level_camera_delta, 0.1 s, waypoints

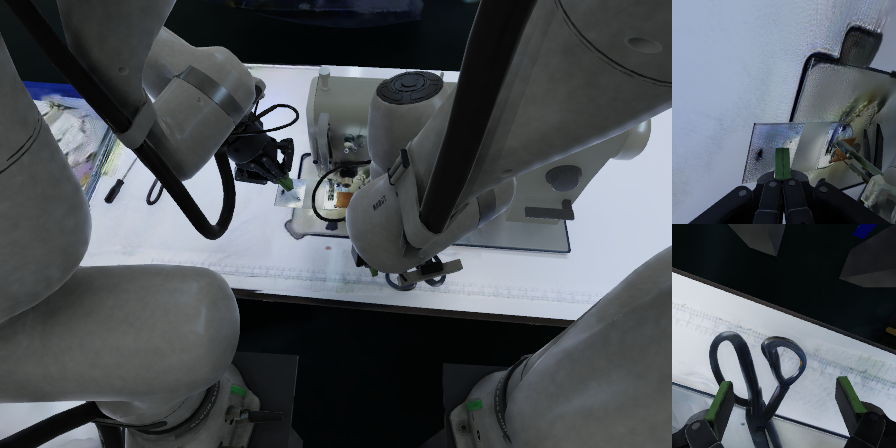R 85 674 325, 6 99 -11, -96 3 -29, 88. L -111 697 505, 45 89 -2, 88 -44 17, 0. Camera 723, -2 86 51, 100 3 0

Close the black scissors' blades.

R506516505500495500499 L500500500500500500500
